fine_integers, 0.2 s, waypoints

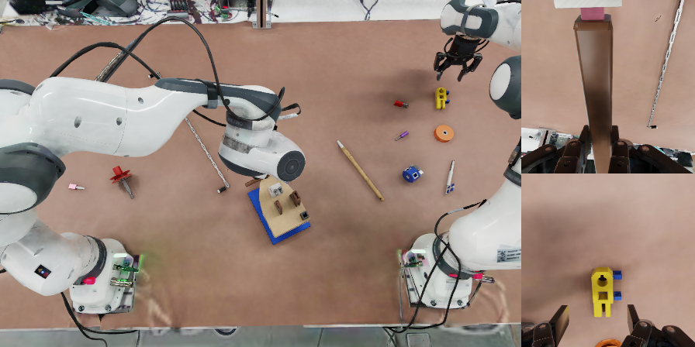R 620 -675 95, -28 -9 -96, -17 -98 14, 63. L 367 60 207, 64 28 -71, -41 91 -1, 22. Camera -85 18 1042, 34 0 -94, -1 -100 -1
61977,-67462,9458,29848,-2857,-4145,6308,36724,5966,20678,-5058,23203,1956,2189

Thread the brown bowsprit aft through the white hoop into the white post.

61920,-67430,9428,29900,-2737,-4115,6289,35899,5951,20505,-5256,23107,2127,2
